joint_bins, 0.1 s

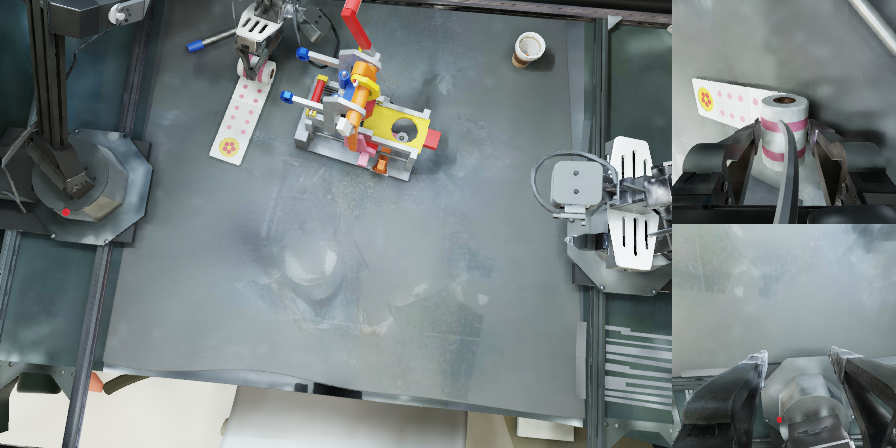R joints 12 -42 32 -3 84 14, -33 -281 245, -1 26 -97, 100 -1 -1, 48. L joints 51 32 0 -14 87 67, 247 205 29, -50 11 -86, 83 -20 -51, 39. Camera -196 22 919, 19 1 -98, 9 -100 1

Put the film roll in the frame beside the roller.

129 128 128 128 128 129 211 128 128 129 128 128 128 0
